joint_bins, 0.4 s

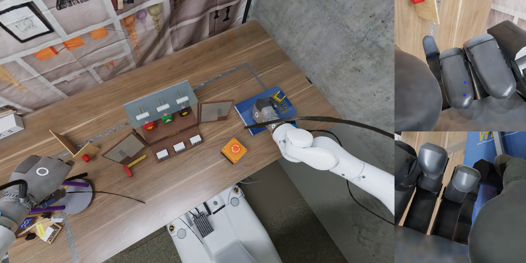R joints -62 -57 -12 -116 -103 20 47, 518 -431 71, 26 -84 -47, -95 -32 4, 20, tips -46 -144 237, -45 -175 237, -11 -127 172, 11 -127 167, 23 -134 139. L joints 29 64 13 -109 42 -35 -50, 561 323 255, 26 52 -82, 89 -45 0, 41, tips -75 139 221, -75 192 222, -32 148 128, -13 151 125, 2 166 111. Camera 351 12 776, 29 -16 -94, -47 -88 0

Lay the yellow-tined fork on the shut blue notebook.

129 130 125 132 124 126 125 0 128 128 128 128 128 128 128 128 128 128 128 128 128 128 128 128 128 128 128 128 128 128 119 128 128 128 128 128 128 128 128 128 128 128 128 128 128 128
